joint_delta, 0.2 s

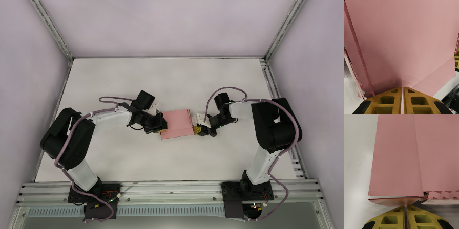R joints 12 106 50 -28 -49 -83, 264 -117 19, -10 75 -65, 99 13 -1, 0. L joints -33 100 54 -18 31 -44, 265 23 52, 2 -64 -77, 3 -76 64, 0. Camera -112 -3 852, 49 -1 -87, -1 -100 0

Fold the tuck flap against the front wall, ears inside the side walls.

R503499504498501502500
